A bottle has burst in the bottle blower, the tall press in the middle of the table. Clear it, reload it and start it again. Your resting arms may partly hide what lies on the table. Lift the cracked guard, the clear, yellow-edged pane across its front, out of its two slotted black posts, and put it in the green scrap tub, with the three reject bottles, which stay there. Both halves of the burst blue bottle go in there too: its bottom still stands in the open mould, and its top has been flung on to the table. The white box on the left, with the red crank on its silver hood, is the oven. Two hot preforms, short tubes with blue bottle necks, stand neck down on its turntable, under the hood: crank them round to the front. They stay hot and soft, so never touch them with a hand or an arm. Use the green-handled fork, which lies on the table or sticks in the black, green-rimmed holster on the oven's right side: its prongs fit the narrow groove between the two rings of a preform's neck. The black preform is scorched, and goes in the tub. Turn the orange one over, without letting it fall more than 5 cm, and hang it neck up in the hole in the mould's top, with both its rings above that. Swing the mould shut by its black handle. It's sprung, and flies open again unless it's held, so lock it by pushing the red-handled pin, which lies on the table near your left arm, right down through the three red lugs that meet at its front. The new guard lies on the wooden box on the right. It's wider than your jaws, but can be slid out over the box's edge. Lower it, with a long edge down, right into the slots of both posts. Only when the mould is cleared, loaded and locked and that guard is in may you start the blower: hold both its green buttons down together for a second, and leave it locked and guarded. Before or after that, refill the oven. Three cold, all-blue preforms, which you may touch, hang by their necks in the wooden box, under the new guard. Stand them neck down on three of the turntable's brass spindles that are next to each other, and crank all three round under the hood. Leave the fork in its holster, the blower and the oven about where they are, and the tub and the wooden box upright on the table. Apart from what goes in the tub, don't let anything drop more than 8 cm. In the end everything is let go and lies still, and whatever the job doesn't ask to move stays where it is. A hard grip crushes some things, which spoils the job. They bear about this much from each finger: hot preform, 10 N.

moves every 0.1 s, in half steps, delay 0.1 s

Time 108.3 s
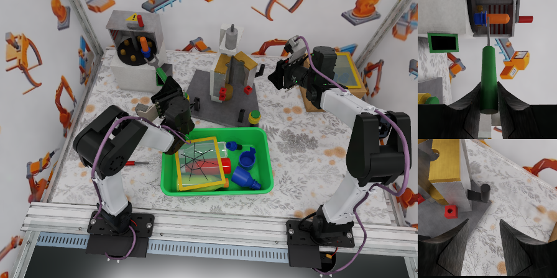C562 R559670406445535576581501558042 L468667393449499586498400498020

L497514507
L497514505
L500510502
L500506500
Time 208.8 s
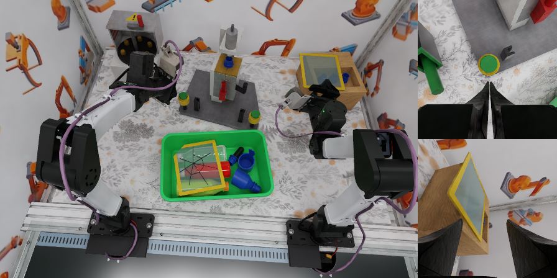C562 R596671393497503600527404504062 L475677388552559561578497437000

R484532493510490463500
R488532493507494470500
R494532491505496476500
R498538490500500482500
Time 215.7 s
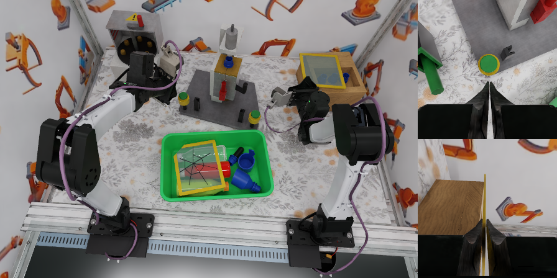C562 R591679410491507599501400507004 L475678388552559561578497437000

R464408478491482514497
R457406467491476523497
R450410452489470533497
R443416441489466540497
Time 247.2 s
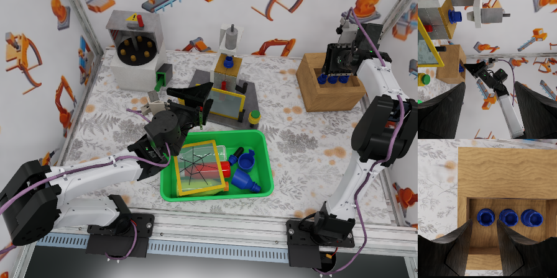C562 R611674417495566575600500507034 L503640361531497595498400498071

R506544515500502498500
R504554509
R502556501
R500560498494500501500
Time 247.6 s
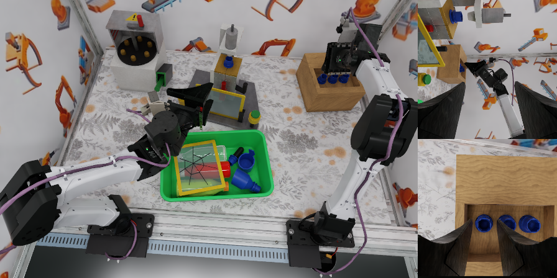C562 R612675419495563577600499507034 L503641361531498595498400498071

R499562494492500502500
R498562492490500502500
R498562490488500503500
R498560490488500503500
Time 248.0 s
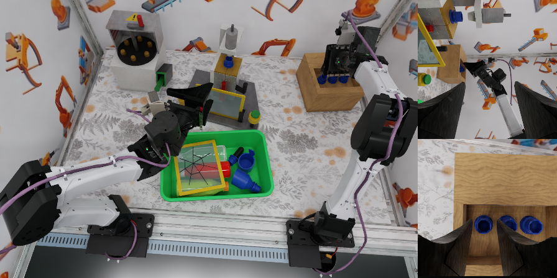C562 R612677420495563577600499507034 L503641361531498595498400498071

R498558490488500503500
R498554490490500502500
R498552490490500502500
R498552490490500502500
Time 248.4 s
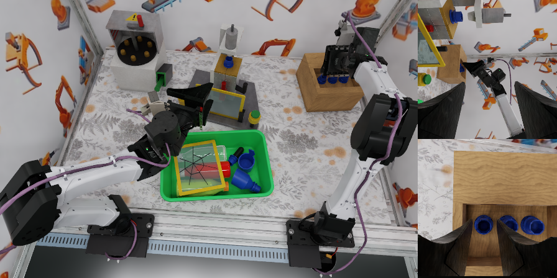C562 R612678419495564577600499507034 L503641361531498595498400498071

R498550490490500502500
R498544492490500502500
R499530494494500501500
R500510498
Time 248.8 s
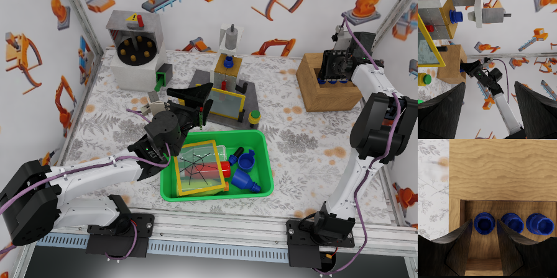C562 R612684418495567574600501507034 L503641361531498595498400498071

hold
R500490502
R500490502
R500492500
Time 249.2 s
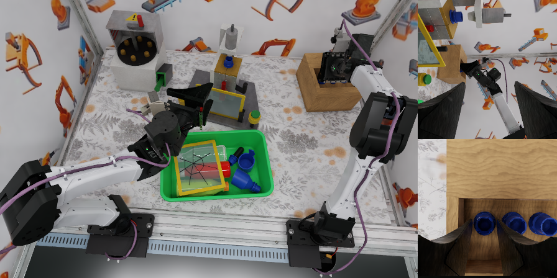C562 R612685418495567574600501507034 L503641361531498595498400498071

R500492500
R500492500
R498492500
R498492500
R500492500
R496492493498500500478
R493492485494500501478
R492468481492500502481
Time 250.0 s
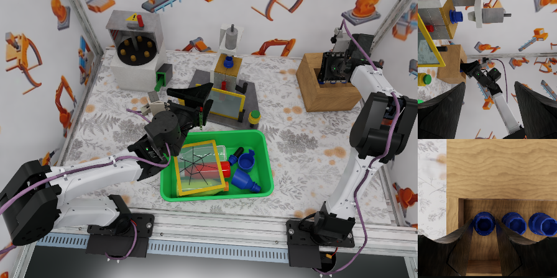C562 R612685418495567574600501507031 L503641361531498595498400498071

R490444476488500503482
R490416474488500503482
R489398472488500503485
R485378473495498505488
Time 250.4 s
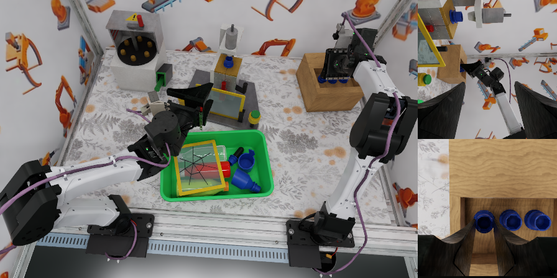C562 R612680418495569572600501506025 L503641361531498595498400498071

R483364469497496507488
R462368468504494516488
R441376468510494526490
R416410458509494539490
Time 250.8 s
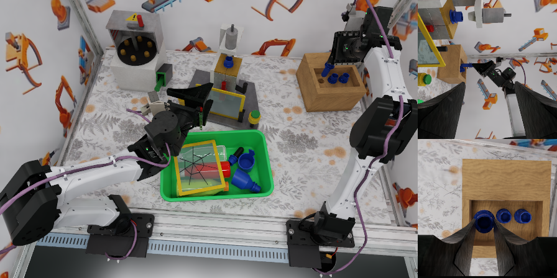C562 R610661417493567574600502507025 L503641361531498595498400498071

R399426454509496547490
R406442458506496544490
R399448464508496545490
R396450469509496547490
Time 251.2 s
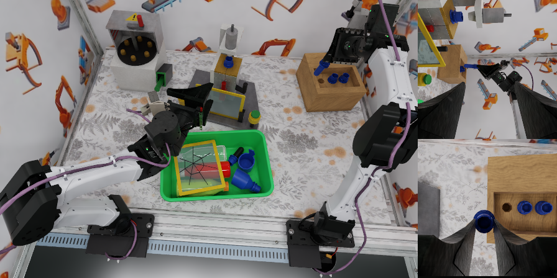C562 R602656411483564575598518507025 L503641361531498595499400498071

R409454470508498543490
R407444470511498547490
R403438469513498548490
R413440469512498544490
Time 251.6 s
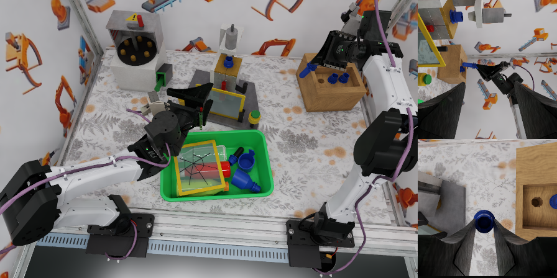C562 R590655406473561575593535505025 L503641361531498595499400498071

R406436468512498544490
R405434469513498548490
R413440469512496544490
R410438467513496546490
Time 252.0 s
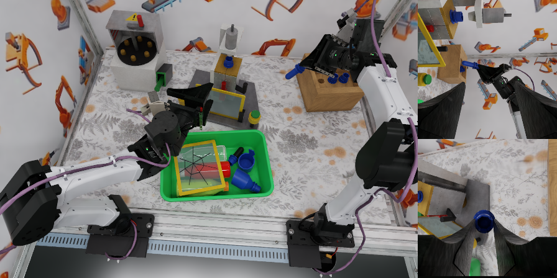C562 R579653401463554576585552504025 L503641361531498595499400498071

R406436468513498548490
R415440468510498545490
R410440465509498547490
R411440463509502549490
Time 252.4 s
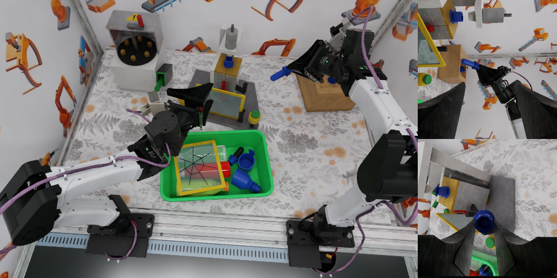C562 R568651396455545577574567504025 L503641361531498595499400498071

R427448468507502541490
R422448465506500544490
R422446467506502546490
R426452464504502544490
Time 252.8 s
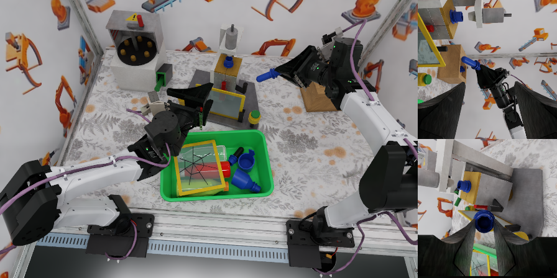C562 R557650391449537577561579502025 L503641361531498595499400498071

R421450461503502547490
R422446465505504548490
R433448466504504544490
R429442469507506548490
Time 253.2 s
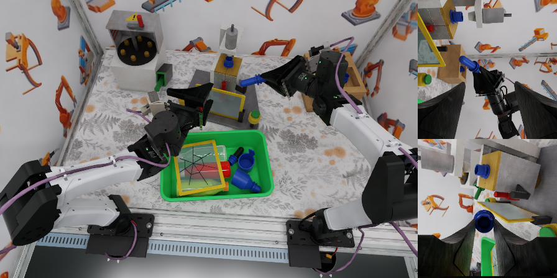C562 R543650382440529575543590499025 L503641361531498595499400498071

R430432471510508551490
R439432475513510546490
R443430476512510544490
R453430482512510542490
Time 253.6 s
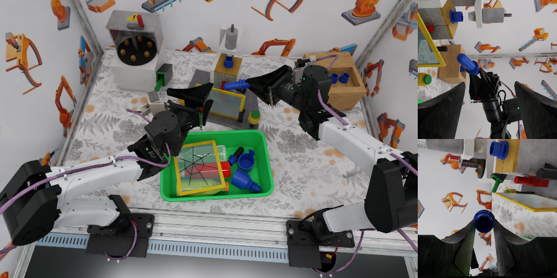C562 R533649378437520575528596497025 L503641361531498595499400498071

R457434483511510540490
R463438484510508537490
R477444489511508530490
R484452491508506527490
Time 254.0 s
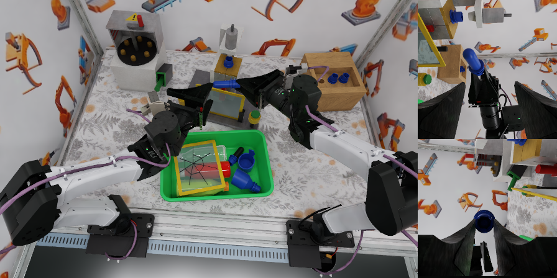C562 R525646375437510577514599498025 L503641361531498595499400498071

R486460491507506521490
R483466490504504519490
R483472488502502518490
R485474489502500516490
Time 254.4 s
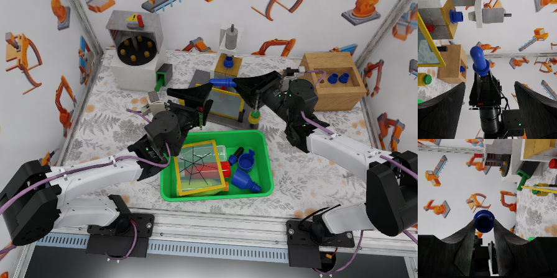C562 R522644374438505578507600499025 L503641361531498595499400498071

R485478489502500516490
R486478491501500514490
R488482493503502512490
R493482496502502510490
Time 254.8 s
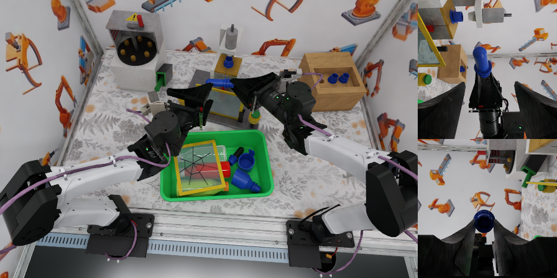C562 R520643372437503577504600499025 L503641361531498595499400498071

R498484499502502508490
R498484499502502508490
R498484499502502508490
R498484499502502508490
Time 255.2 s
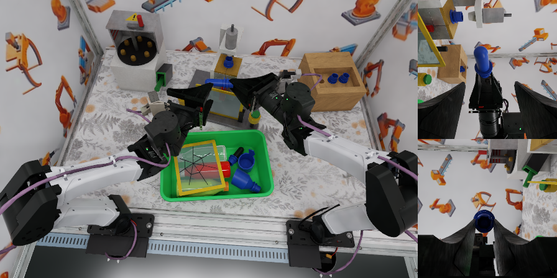C562 R520643372437503578503600499025 L503641361531498595499400498071

R498486499501500506490
R500490498
R500494498
R500496498
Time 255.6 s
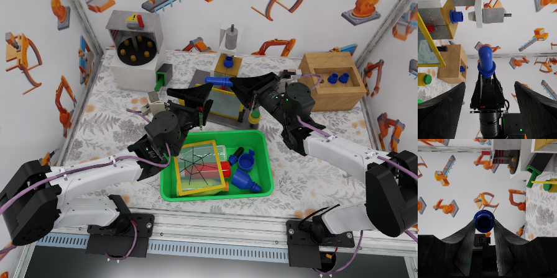C562 R520642372437501578500600499025 L503641361531498595499400498071

hold
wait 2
L509496504500504498500
L516494509501508498500
L527494527501510498500
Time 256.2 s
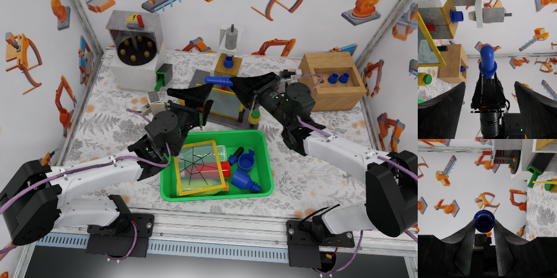C562 R520641372437500578500600499025 L503642361532499595499400499071

L526486543503510497500
L520468541506506492500
L515450538509504488491
L513444532511502487491
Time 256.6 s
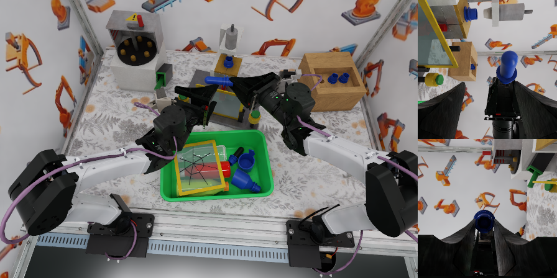C562 R520641372437500578500600499025 L507648366536505593505400503068

L510446535511500487494
L508450533511500487500
L505450530511500487500
L502448528511498487500
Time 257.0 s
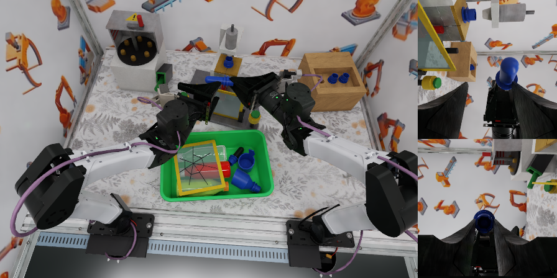C562 R520642372439501579500600499025 L508648369537505593504400504062

R497498497 L501450531510496490500
R494498493 L499452533510496490500
R492498492500494500490 L497452531510494490500
R489498488500492500490 L494452528510494490460
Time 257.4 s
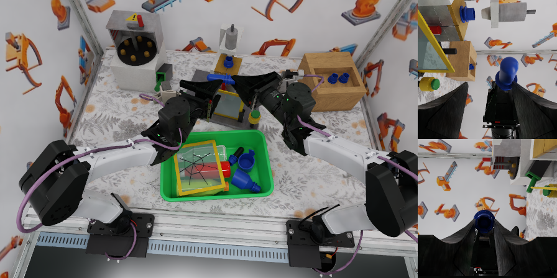C562 R522641374441500581500600499025 L510648371538505592504400504062

R487498487500492500490 L491452525510492490460
R487496487502492501490 L491462523508492492463
R487490487504490501490 L488480521503492495486
R487488487504492501490 L488484521503492497492
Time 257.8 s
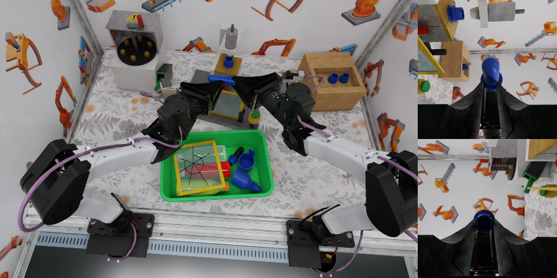C562 R522643374442502581500600497025 L510644371539500592501400500015

R487488489505492503490 L488490521501492498500
R487488487505490503490 L488490519501492498500
R485488487504490501490 L488490519501492498500
R485488487504490501490 L488490519501492498500
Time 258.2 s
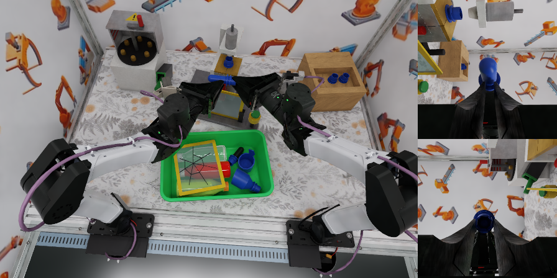C562 R522643374442502582500600497025 L511643371539500592500400500011

R485488487504490501490 L488490519501492498500
R485488487504490501490 L488490517501492498500
R485488487505490503490 L488490517501492498500
R485488487504490501490 L488490517501492498500
R485488487504490501490 L488490517501490498500
R485488487504490501490 L488490517501490498500
R485488487504490501490 L488490517501490498500
R485488487504490501490 L488490517501492498500
R484488485504490501490 L488490517501492498500
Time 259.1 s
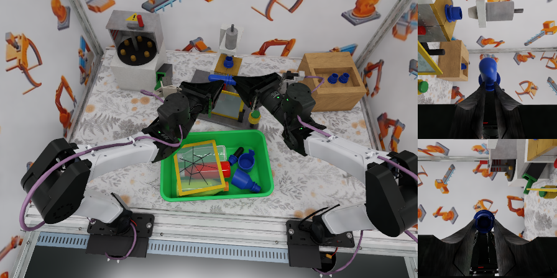C562 R523643374442502582500600497025 L511643372540500592500400500011

R484488485504490501490 L487490515501492498500
R484488485504490501490 L487490515501490498500
R484488485504490501490 L487490515501490498500
R484488485504490501490 L487490515501490498500
R484488485504490501490 L487490515501490498500
R484488485504490501490 L487490515501490498500
R484488485504490501490 L487490515501490498500
R484488485504490501490 L487490515501490498500
R484488485504490501490 L487490515501490498500
R484488485504490501490 L487490515501490498500
R484488485504490501490 L487490515501490498500
R484488485504490501490 L487490515501490498533
R484488485504490501490 L487490515501490498533
R487490489502492501490 L487488513501492498521
R514494515502508501490 L498486499
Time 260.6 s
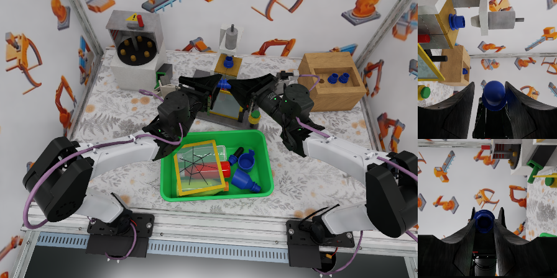C562 R517642369433501575500600499025 L509644375535500594501400500043

R530500532500520500490 L506486490
R530502534500520500490 L506488490
R528504533498520500490 L506490490
R523504530498518499490 L504490493
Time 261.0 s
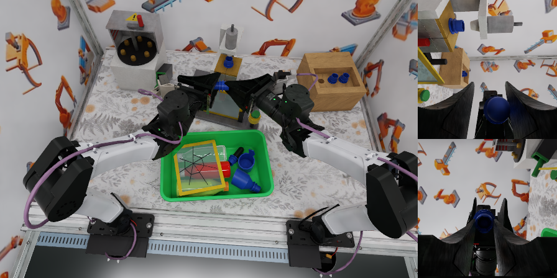C562 R517641369432499574499600500025 L508643375534500594501400500044

R516504523498514499490 L503490493
R510504516498510499490 L503490493
R507504513498508499490 L503490493
R504504507 L503490493
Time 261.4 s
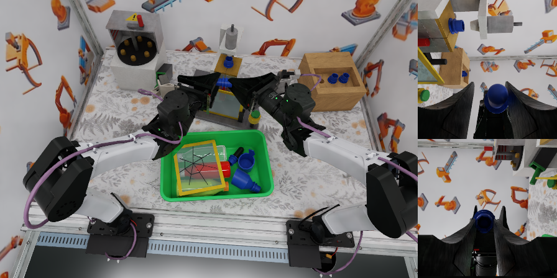C562 R519641371436499577499600500025 L508643375534500594501400500044

R501504504 L503492495
R499504502 L503496497
R496504501 L503500497
R496504501 L503502497
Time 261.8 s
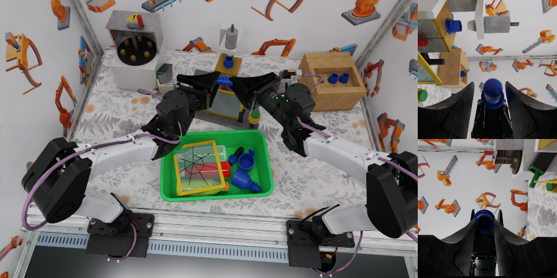C562 R520641372438499578499600500025 L508642375534499594500400499044

R498504499
R498506499
R498506499
R498504499
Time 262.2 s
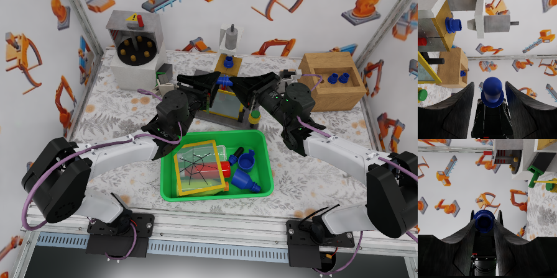C562 R520641372438500578499600499025 L508642375534499594500400499044

hold
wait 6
L502502500500500500465
L500502500500500500465
L500502500500500500479
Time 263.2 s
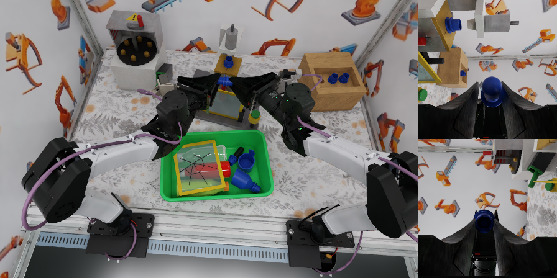C562 R520641372438501578500600499025 L508642375534499594499400499026

L500504500499500502489
L500504500499500502489
L500504500499500502489
L500504500
L500504500
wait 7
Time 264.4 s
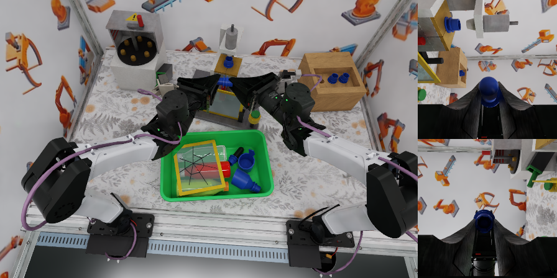C562 R520641372438501578500600499025 L508642375534499594499400499022

hold
R500498500502500501504
hold
R499498496502498500514 L502500500502502500490
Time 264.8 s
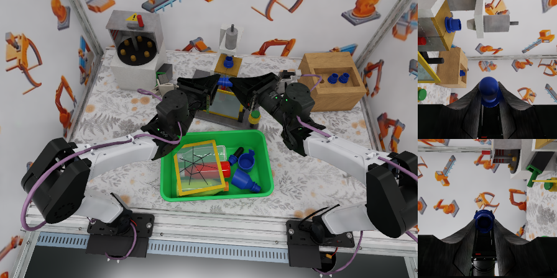C562 R519642372437501578500600498025 L508642375534499594499400500022

R499498494500496500511 L503496497
R510504473498494499512 L495500497502506500490
R524516453493494497500 L487500495502506500490
R549528444491490488500 L459504499501506504490
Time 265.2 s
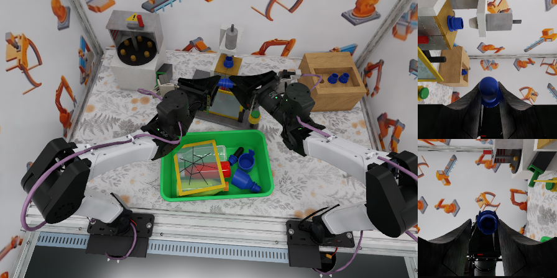C562 R520641371437500578499600499038 L509643374536501593501400501022

R567536445487488478500 L429506504501504506490
R578544474485488469500 L411508516503498514490
R576564491480486459500 L419510523503498522490
R561576498478486458500 L441512520504500526490
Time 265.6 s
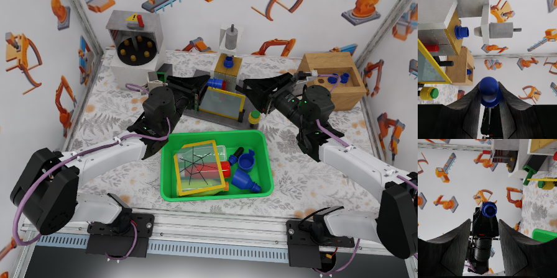C562 R531641368437504577506600500039 L499643375537503593506400501022

R558562503482486457500 L444516523505500530490
R561544506486486458500 L443508528508498533490
R562542510487488460500 L442496532511498530490
R565544514489490460500 L442484534515498529490
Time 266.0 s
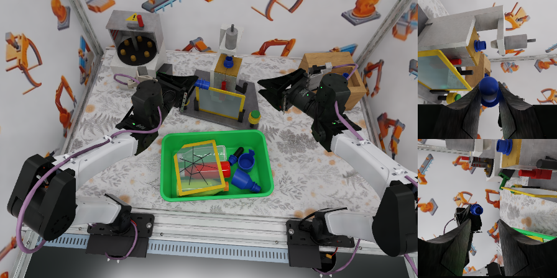C562 R543645372438517577524597498039 L490649379536512593522403504022

R563546514491490459500 L443472536517498529490
R566540518493492461500 L443470536517498529490
R570536519494492458500 L441472538517496531490
R572534518494492456500 L439476539518496533490
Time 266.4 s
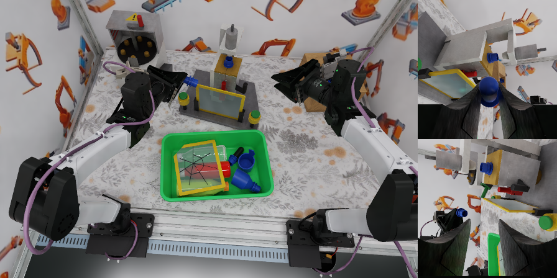C562 R555647379443526578541591500039 L482649384533515593537407502022

R567534515493492459500 L441480538518496533490
R569542513489490460500 L438484543516496533490
R570550509486490458500 L437486545514496536490
R567552505483490461500 L441490546514496534490
